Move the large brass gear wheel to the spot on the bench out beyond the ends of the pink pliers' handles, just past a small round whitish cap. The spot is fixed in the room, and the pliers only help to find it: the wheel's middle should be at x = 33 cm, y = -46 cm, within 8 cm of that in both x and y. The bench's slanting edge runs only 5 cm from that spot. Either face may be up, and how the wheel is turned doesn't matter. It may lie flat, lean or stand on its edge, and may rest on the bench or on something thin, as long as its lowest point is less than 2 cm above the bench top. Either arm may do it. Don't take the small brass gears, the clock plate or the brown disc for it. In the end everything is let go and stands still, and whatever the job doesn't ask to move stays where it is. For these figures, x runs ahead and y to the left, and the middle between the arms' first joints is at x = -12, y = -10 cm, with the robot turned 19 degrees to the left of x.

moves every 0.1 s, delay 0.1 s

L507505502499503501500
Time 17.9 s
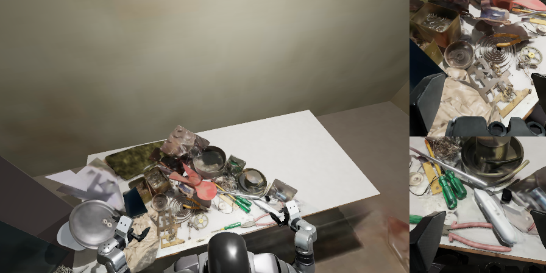C551 R584737333466562571592506539082e592729269 L434718314541559570588497452082e440711252

L514510504499506502500
L526518507497510505500
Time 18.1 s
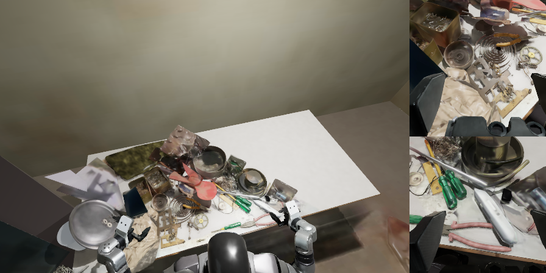C551 R584737333466562571592506539082e592729269 L434718314541559570588497452082e440711252

L536523509496514506500e500499498
L549531512495519508500e499498502
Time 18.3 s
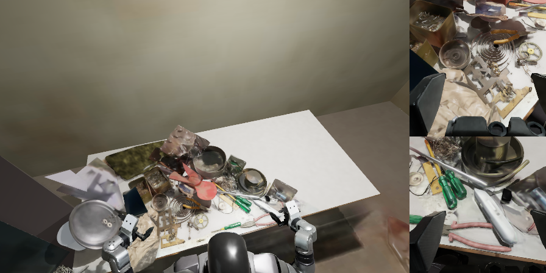C551 R584737333466562571592506539082e592729269 L437721315542561568586499448082e440712252

L557537513495523508500
L563539515494525509500
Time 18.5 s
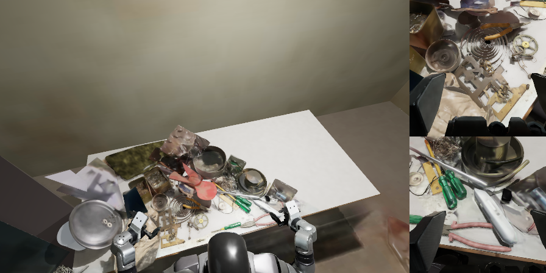C551 R584737333466562571592506539082e592729269 L444726317545565561581500441082e440711252

L563541514493525509500
L562542513493525509500
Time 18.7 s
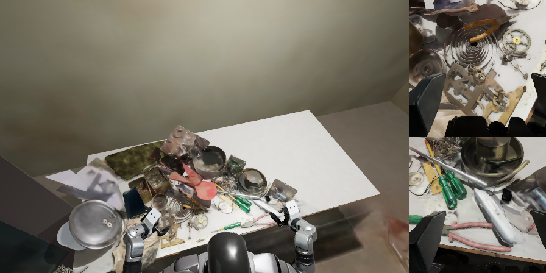C551 R584737333466562571592506539082e592729269 L457734322550571550568504427082e439711256

L561544511493524509500
L559546510492523508500
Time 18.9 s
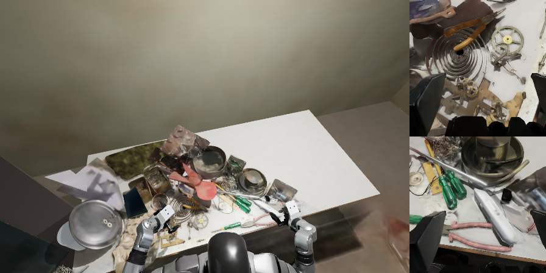C551 R584737333466562571592506539082e592729269 L468741325551576539555506417082e437706265

L557548508490521507500
L540546507492511503500
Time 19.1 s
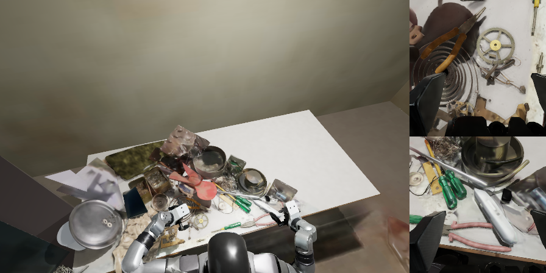C551 R584737333466562571592506539082e592729269 L479750326549584523536505407082e440695278

L539535515499507496500
L528500529511507497500
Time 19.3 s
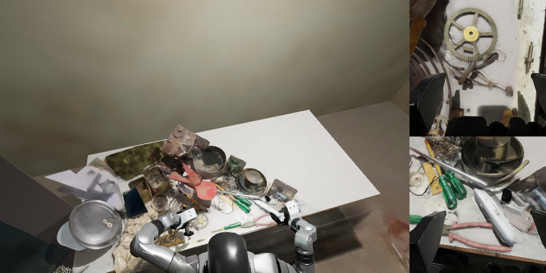C551 R584737333466562571592506539082e592729269 L485764321549587507530490405082e446691290

L513484534515504500500
L506479530513502500500
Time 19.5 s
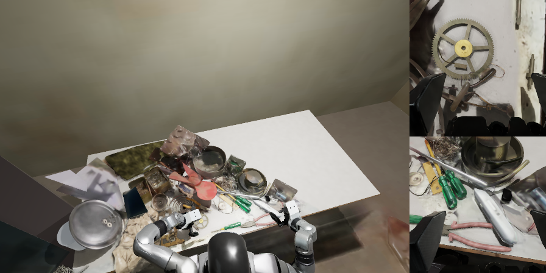C551 R584737333466562571592506539082e592729269 L489766324551586507527492404082e444698291

L503487516507501500500
L500494507503500500500
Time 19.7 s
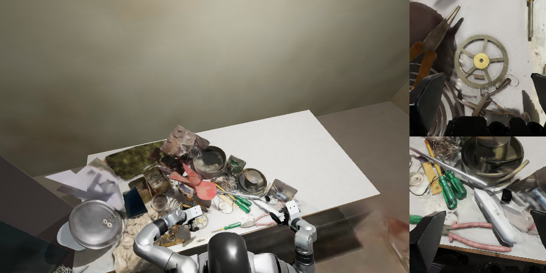C551 R584737333466562571592506539082e592729269 L490763328551585512526499403082e444699291

L500496505
L499496504
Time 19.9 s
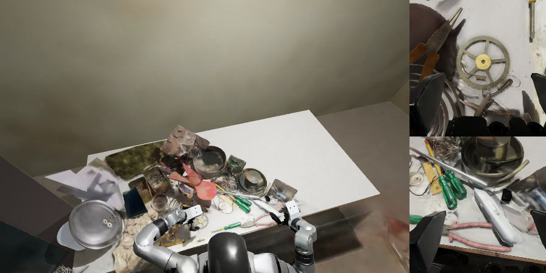C551 R584737333466562571592506539082e592729269 L490762328551585513526499403082e444700291

L499497503
L499498503
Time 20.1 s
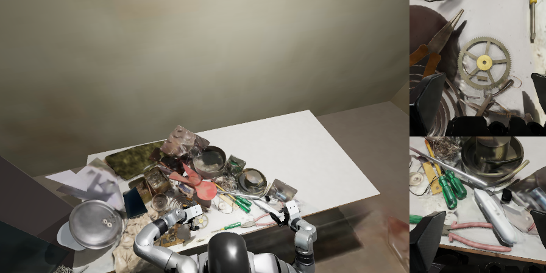C551 R584737333466562571592506539082e592729269 L491762329551585514526500403082e444700291

L499499502
hold
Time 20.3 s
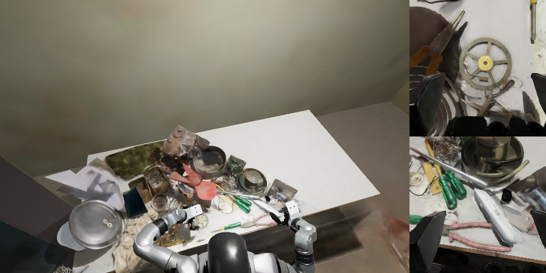C551 R584737333466562571592506539082e592729269 L491762329551585514526501403082e444700291

hold
hold
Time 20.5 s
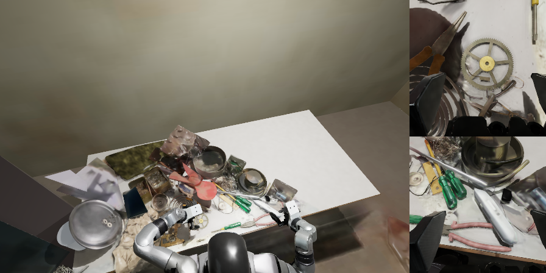C551 R584737333466562571592506539082e592729269 L490761329551585515526501403082e444700291

L499501500e500500500
L497500500500500501500e500499499
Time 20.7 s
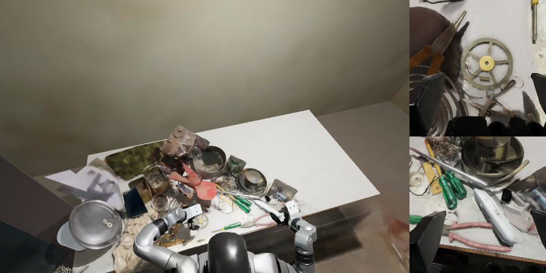C551 R584737333466562571592506539082e592729269 L490762329551585514526501403082e444700291

L494499501501500503500e499497499
L490498502501499504500e499495498
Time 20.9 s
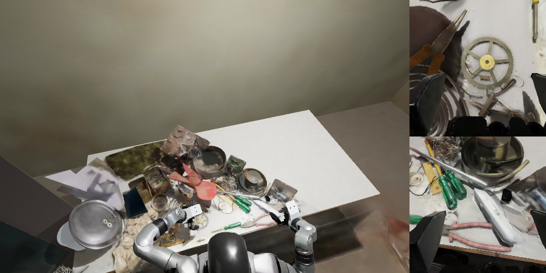C551 R584737333466562571592506539082e592729269 L490761330550585515526501403082e444699291

L487498502501499505500e499493497
L485498501501499506500e499492496
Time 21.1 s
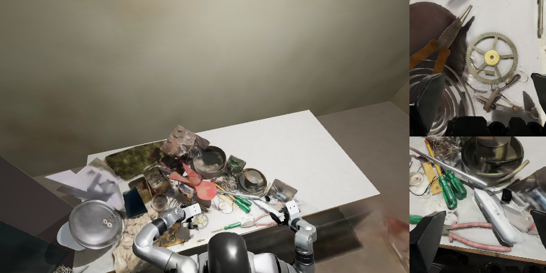C551 R584737333466562571592506539082e592729269 L488761330548586517527504404082e444698290

L482497501501498507500e499492495
L479497500500497508500e498491494
